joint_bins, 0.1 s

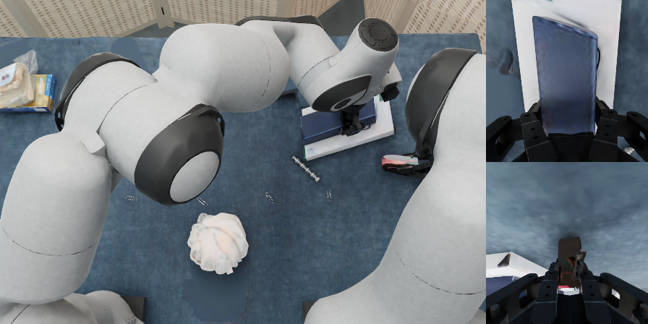R joints -2 29 -37 -135 59 110 -33, 363 -396 39, 10 70 -71, -99 14 0, 16. L joints -30 45 -19 -94 20 136 -35, 468 -247 45, 0 0 -100, -93 -37 0, 53. Camera 11 -40 1017, 33 1 -94, 3 -100 0

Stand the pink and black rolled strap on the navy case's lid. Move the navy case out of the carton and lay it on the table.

130 120 125 126 122 127 133 1 129 124 127 127 127 125 129 41
